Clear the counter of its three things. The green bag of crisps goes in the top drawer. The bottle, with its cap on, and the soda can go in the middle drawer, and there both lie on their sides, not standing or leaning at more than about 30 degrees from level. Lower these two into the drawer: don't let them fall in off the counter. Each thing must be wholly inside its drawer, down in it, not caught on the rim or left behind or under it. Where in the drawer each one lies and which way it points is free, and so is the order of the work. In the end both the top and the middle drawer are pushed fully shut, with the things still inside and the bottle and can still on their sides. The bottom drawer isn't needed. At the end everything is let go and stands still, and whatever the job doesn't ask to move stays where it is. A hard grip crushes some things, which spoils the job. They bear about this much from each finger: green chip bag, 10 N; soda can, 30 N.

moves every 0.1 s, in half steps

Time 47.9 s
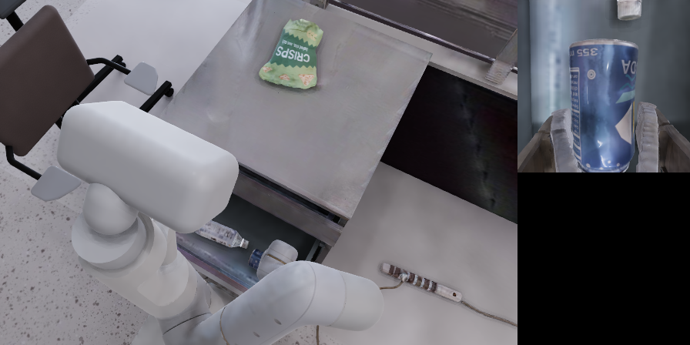C565 R509847323493597523457517412060e532691274

R485548488508510514490
R492528491504508507490
R495522491500506504490
R498522497
R499524494502504503490e520536479
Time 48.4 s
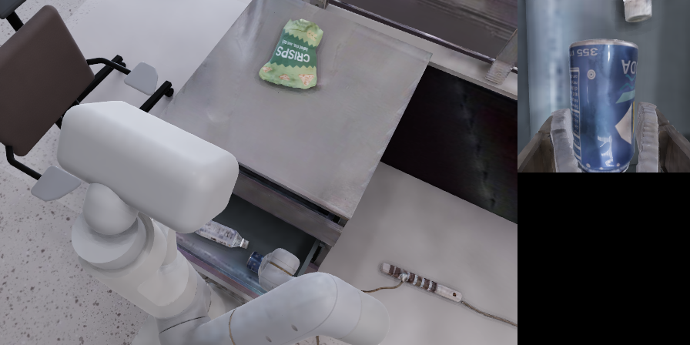C565 R507854323489596526453518413060e539701270

R499520494e516532476
R500518493
R498514497
R498514497
R499514498
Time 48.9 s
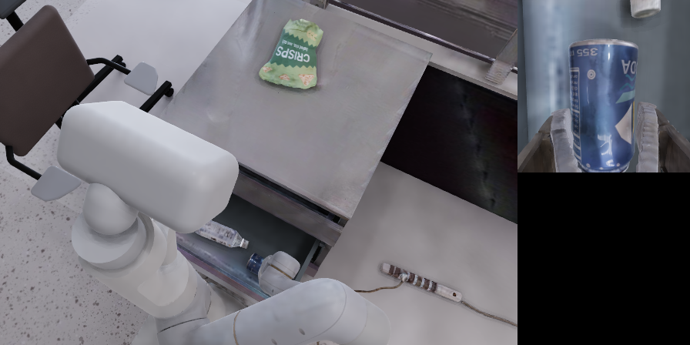C565 R507858322488596527452518414060e542706267

R499512498501504502490
R500508496
R501504495501502502540
R502502496501502502540
R502502496500502500530
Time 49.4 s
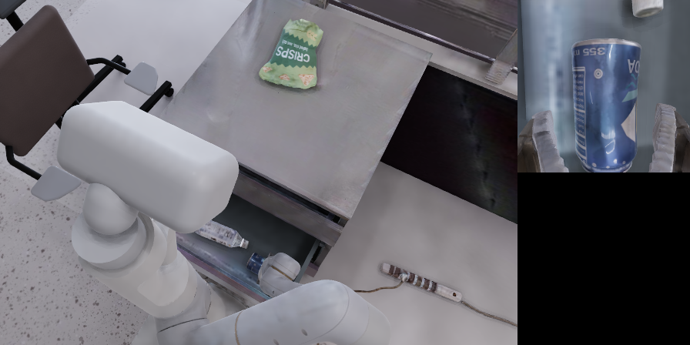C565 R507859322487595527452518414095e543708267

R501502497500502500510
hold
hold
hold
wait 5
R506454487499500498495
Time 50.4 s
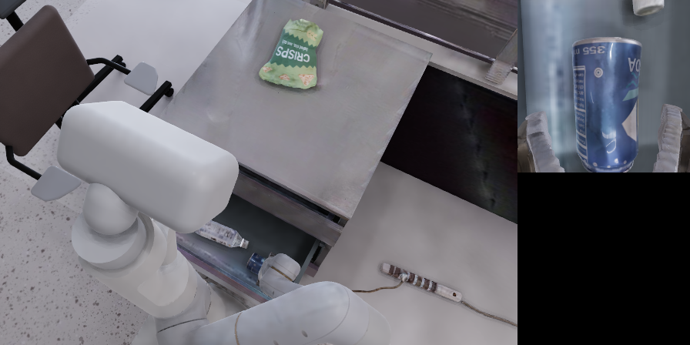C565 R507858321487595527450517415100e540706266

R512410474498500497495
R525396468493500481490
R526404465487502468492
R515420463484502465489
R511434460481502465492
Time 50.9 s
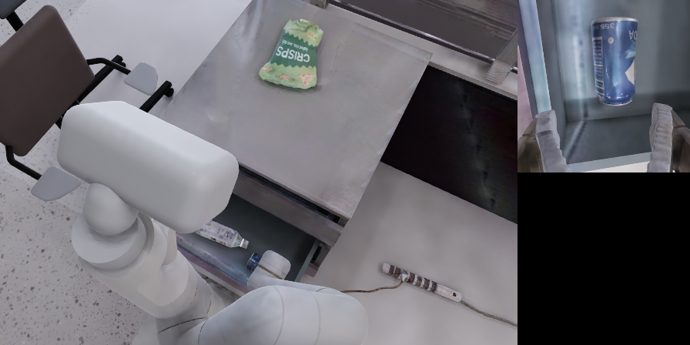C565 R510837310506598516448517416084e517680263

R501452452482500474491e424454490
R494466445485498483495e433464482
R494472433485502488500
R499482456490500492500
R497488457492498495500
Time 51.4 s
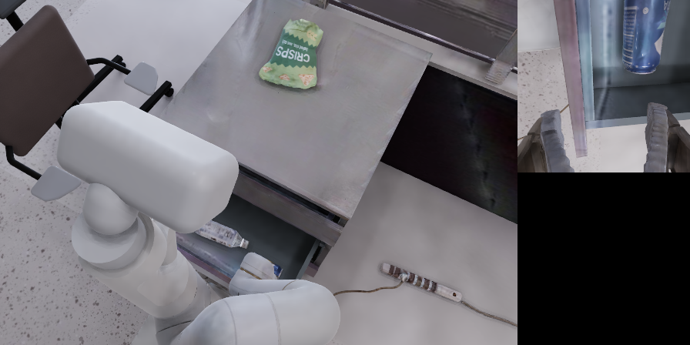C565 R508830299517598505450513415078e503672261

R490492438489500497500
R488490427487500498500
R492492453492500498500
R494494452492500498500
R487496437489500502500
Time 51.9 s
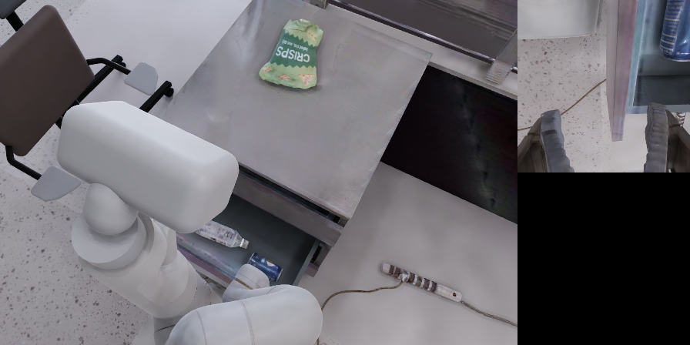C565 R504829283517598495450504414078e495669258

R487494426488500503500
R494496452493500500500
R498522466495500499500
R493548462493500500500
R484556458491500505500
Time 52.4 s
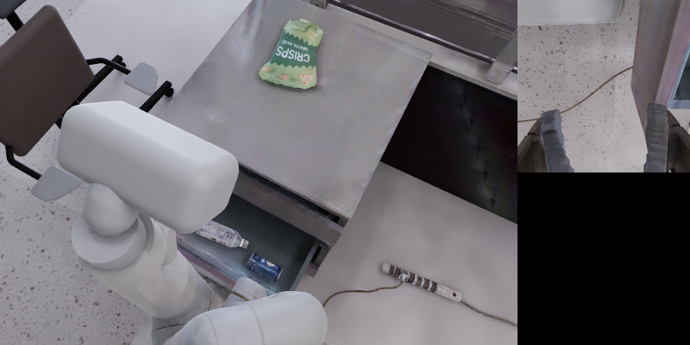C565 R504833273518598489450500414078e498672257

R489562481494500506500
R498570501
R496574512e638608526
R503548524500498504505e587572524
R510524536502500503505
